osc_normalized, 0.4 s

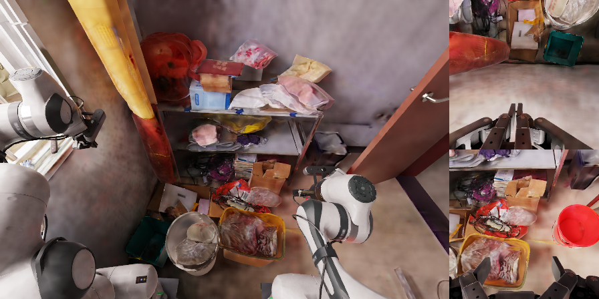R 346 -374 801, 46 -1 -89, -1 -100 1, 89. L 447 526 961, 22 10 -97, -98 3 -22, 7. Camera -79 -31 1524, 68 2 -73, 4 -100 1

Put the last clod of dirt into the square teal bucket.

[0.000, 0.000, 0.000, 0.000, 0.000, 0.000, -1.00, -0.088, -0.124, -0.272, 0.027, 0.057, -0.024, 1.00]
